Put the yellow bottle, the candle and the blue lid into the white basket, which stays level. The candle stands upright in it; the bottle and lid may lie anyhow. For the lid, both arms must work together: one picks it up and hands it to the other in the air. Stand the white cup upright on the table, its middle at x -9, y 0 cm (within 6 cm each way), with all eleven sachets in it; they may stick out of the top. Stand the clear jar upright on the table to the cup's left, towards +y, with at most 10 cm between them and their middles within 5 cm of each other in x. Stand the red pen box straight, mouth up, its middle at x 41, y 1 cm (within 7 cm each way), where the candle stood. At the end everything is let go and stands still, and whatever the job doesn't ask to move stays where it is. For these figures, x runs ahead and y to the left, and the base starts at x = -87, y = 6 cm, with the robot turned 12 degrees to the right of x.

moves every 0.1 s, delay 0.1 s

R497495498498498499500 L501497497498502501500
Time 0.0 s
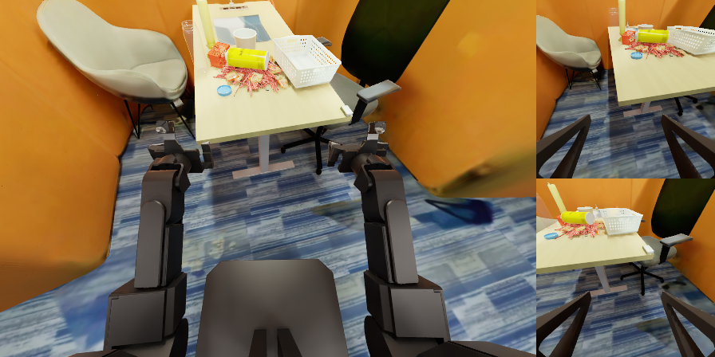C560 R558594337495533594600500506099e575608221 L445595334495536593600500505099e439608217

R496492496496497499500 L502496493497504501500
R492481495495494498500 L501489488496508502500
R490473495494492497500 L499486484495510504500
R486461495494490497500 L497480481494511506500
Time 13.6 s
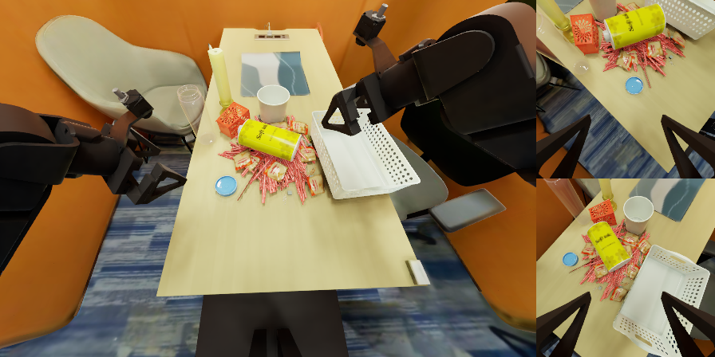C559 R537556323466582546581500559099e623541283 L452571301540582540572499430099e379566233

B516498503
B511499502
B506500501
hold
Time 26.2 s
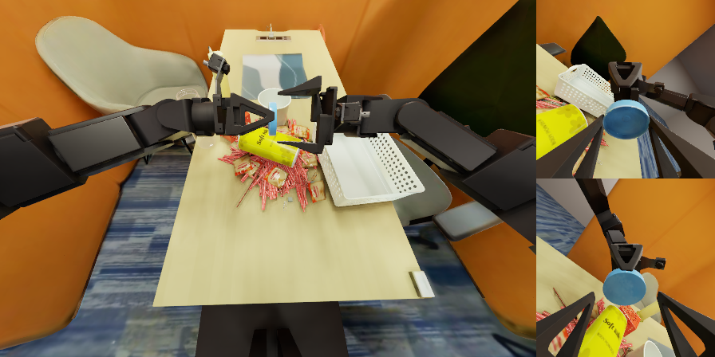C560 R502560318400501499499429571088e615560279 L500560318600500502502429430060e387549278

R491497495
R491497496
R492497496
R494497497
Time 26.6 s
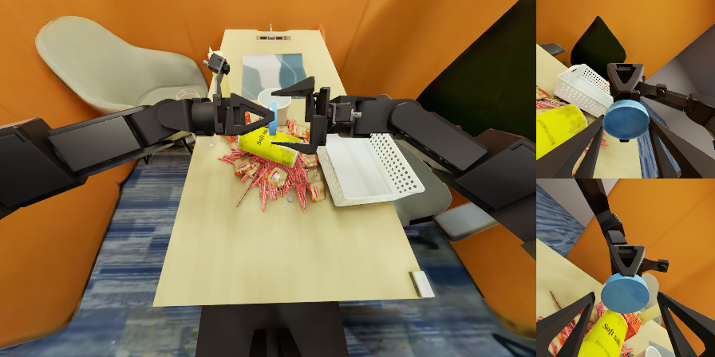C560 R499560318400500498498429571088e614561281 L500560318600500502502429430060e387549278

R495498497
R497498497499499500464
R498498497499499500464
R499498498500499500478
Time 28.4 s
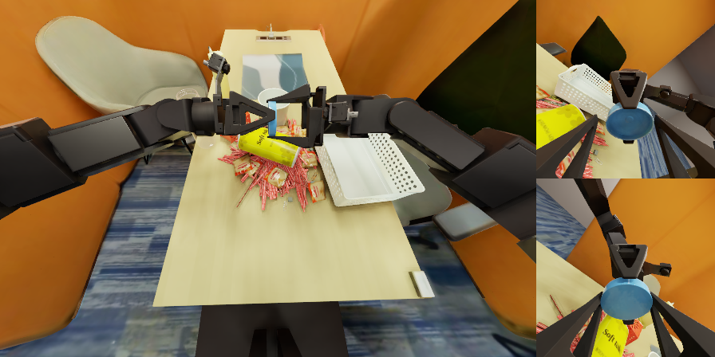C560 R497559316400501497498430571062e613561282 L500559318600500502502429430081e387549278

R501501503
R501501502
R500501502
R506502502 L491500501
R512502503499501499490 L484500501
R521505506498502495490 L474503502501499503500
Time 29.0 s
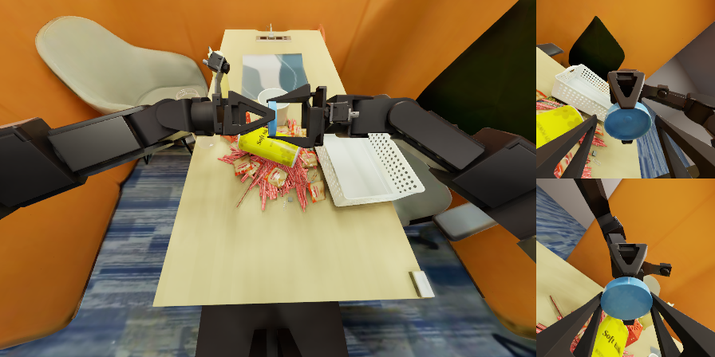C560 R497559316400500496497429571062e613561281 L500559317600499501500430429081e386548278

R528507508497503492490 L465505504501497506500
R533506513497506489490 L459505504503496509500
R535507513496506487490 L458502502505497511500
R524505509498504492490 L472499501504498507500
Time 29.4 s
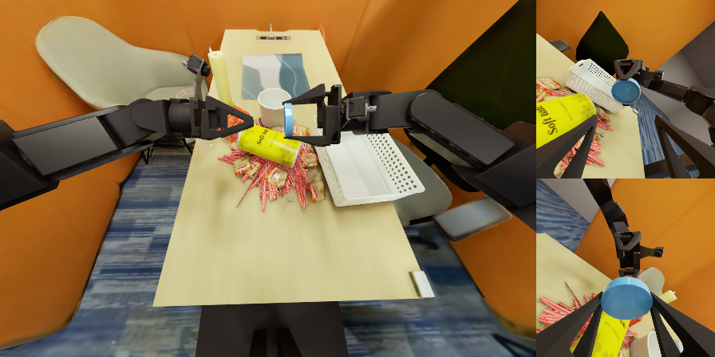C560 R506562318401512499492433574062e619555279 L489562316600508502507431428081e381544272

R521506512497505490490 L477498502507498510500e487488484
R523511511494506486490 L476502499508499515500e486486483
R528508514495507484490 L470499498509498516500
R533511516495508482490 L467502498510497518500
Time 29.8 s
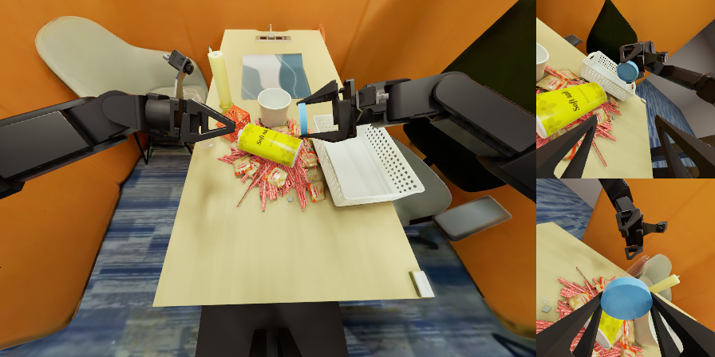C560 R515564322404528504485439578062e623549277 L480564315597525504518439423081e375539265

R530512514494507482490 L470498498511498517500
R529511514494507483490 L470499496511498517500
R531511515494507483490 L470500498510497517500
R532512515493507483490 L470500497510498518500
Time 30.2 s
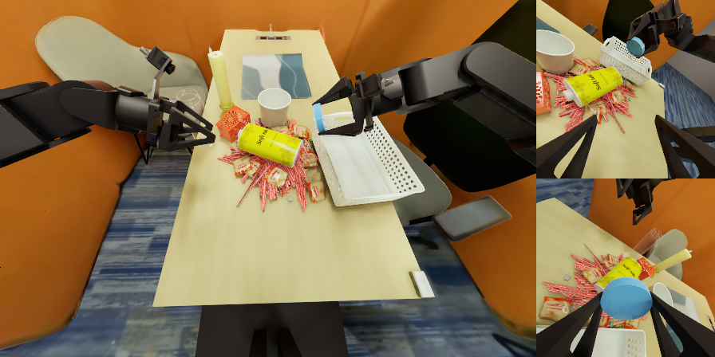C560 R527569327417555509477451584062e625539278 L467567313586550512536458416081e370531257

R531511515494508483490e501485503 L470500497510498518500
R531511515494508483490e500486503 L470500497510498517500
R530511514494507484490 L470500496510498517500
R530511515494507483490 L471500497509498517500
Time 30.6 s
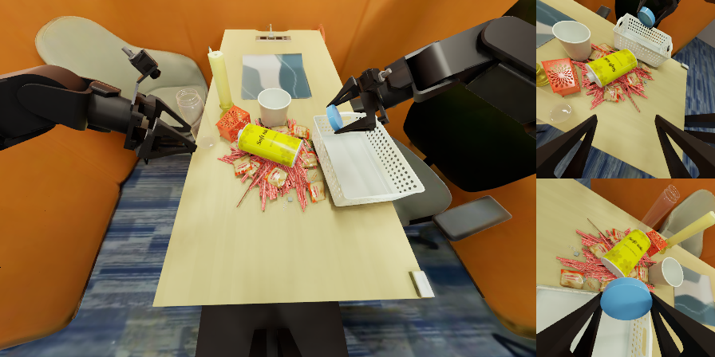C560 R538573332434574511474463589062e625532280 L456569312570568520545480413081e367525250

R530510514494507483490 L474499497508498515500
R530511513494507483490 L477498497507498512500
R528511513493507484490 L482498497506499509500
R526512512493506484490 L486498499505498507500
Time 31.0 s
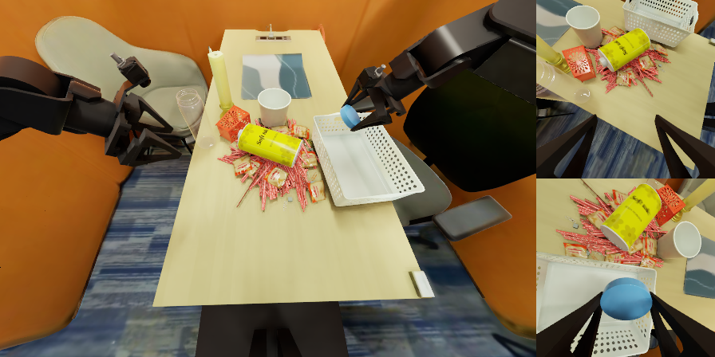C560 R550577337455589511476477594062e623525283 L449570310557577527548495412081e365522245

R526512513494506483490 L491497500503498504500
R527511512494507483490 L494496500
R525510512494506485490 L494496501
R521509510495505487490 L494497501
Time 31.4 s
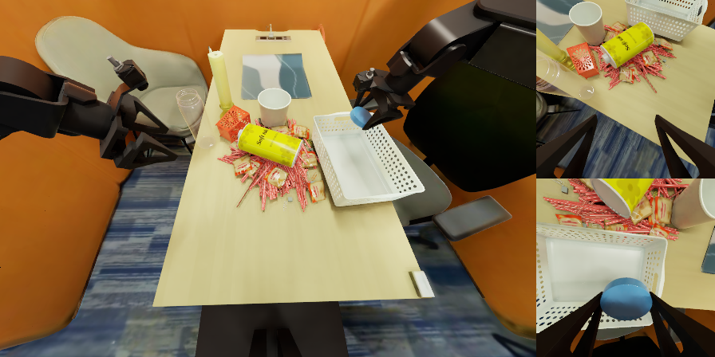C560 R559580341475597507479487597062e620519287 L448571310555578529548498412081e365522244

R517508508495504489490 L494497501
R510504504497502494490 L494497501
R508503505498502495490 L496498501
R509504504498502494490 L498499501
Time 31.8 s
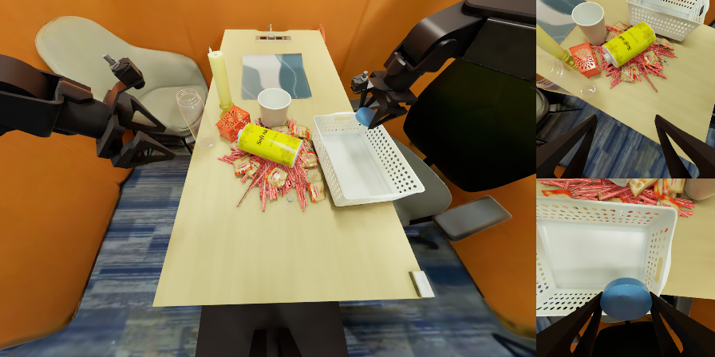C560 R565582344488599503482494598062e616515290 L447570310554579530549499413081e365521243

R508504504498502495490
R506503503498502496490
R506502502498502496490
R505502503498502496490
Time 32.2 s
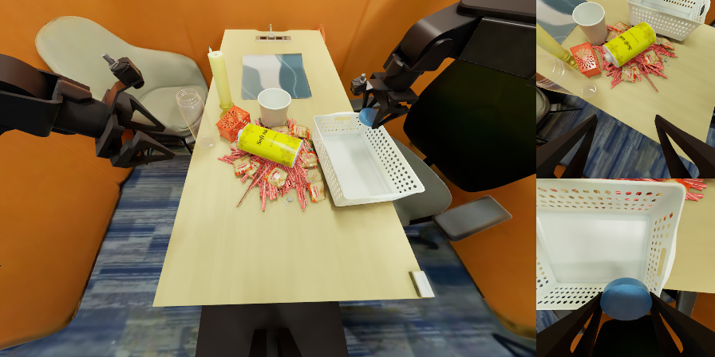C560 R568584345495600501485498599062e614514292 L447570310554579530549499413081e365521243

R505502503498501496490
R505503503498501496490
R504502502
R501501501
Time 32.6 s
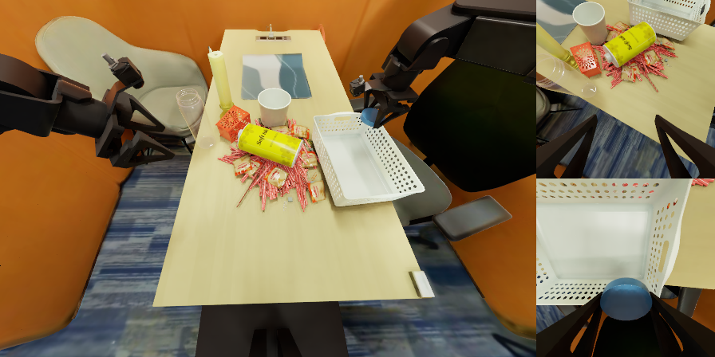C560 R570584346500600500486500599062e613513293 L447570310554579530549499413081e365521243

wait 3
R499505499
R499509498
R500519497
R498528495
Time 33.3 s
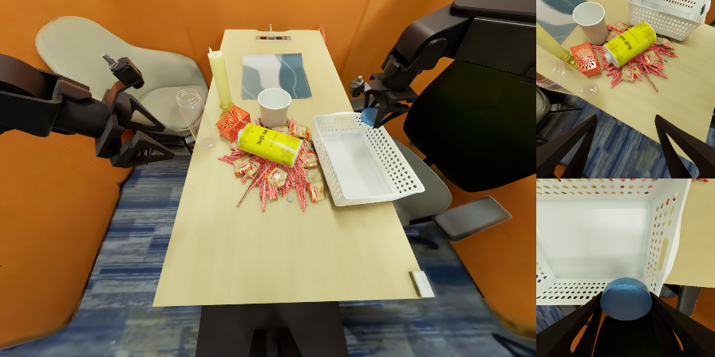C560 R570585347501600501486499599061e613514293 L447570310554579530549499413081e365521243

R496540491
R496542491
R495531493
R497525495
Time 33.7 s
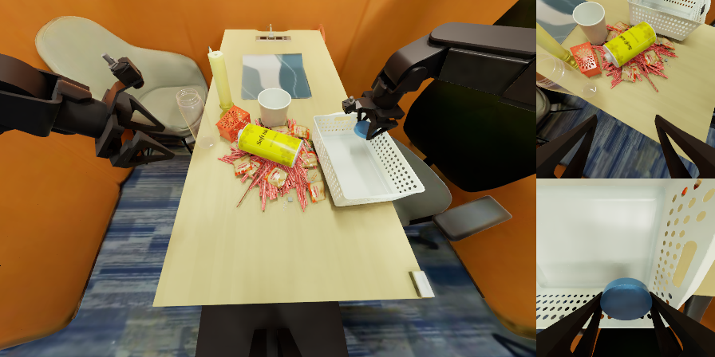C560 R570598345501600500486500599061e612521294 L447570310554579530549499413081e365521243

R499523498
R499525496
R498523495
R498518496
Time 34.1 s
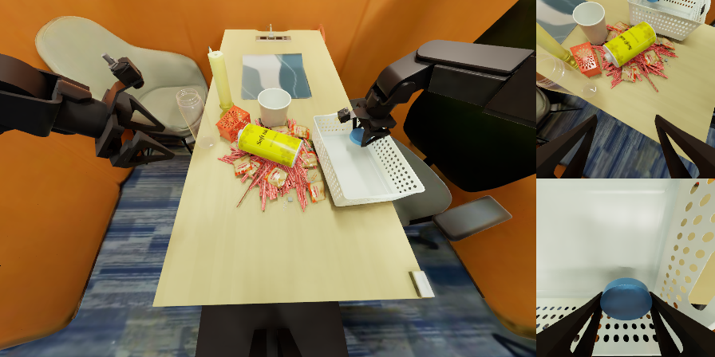C560 R570603346501600501486500599061e612525294 L447570310554579530549499413081e365521243

R499515497
R499515496
R499515495
R499514495
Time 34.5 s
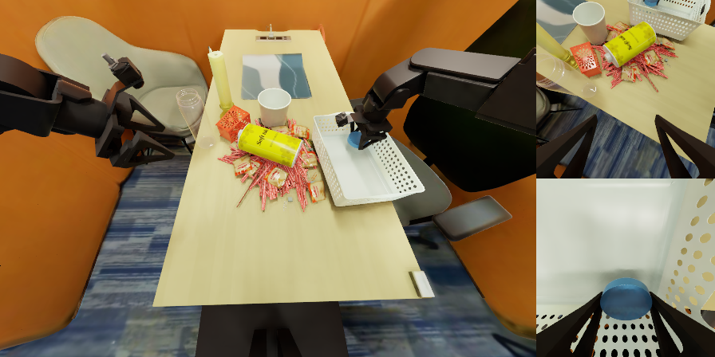C560 R570607346501600501486500599061e611527295 L447570310554579530549499413081e365521243

R499513496
R499513496
R499511496499501501514
R499509495499501501509
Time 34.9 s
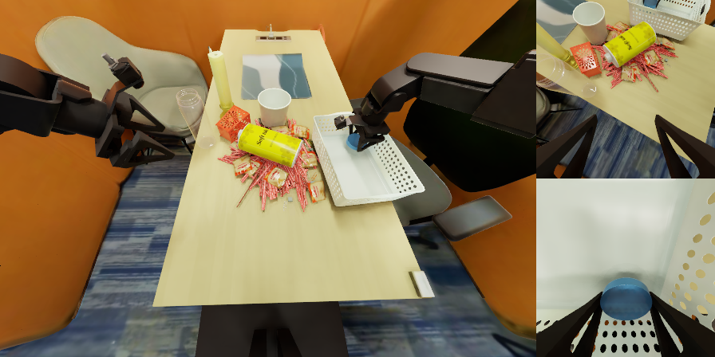C560 R570609346501600501486499599063e611528295 L447570310554579530549499413081e365521243

R500508495499500501506
R500508495
R500508494
R500507494
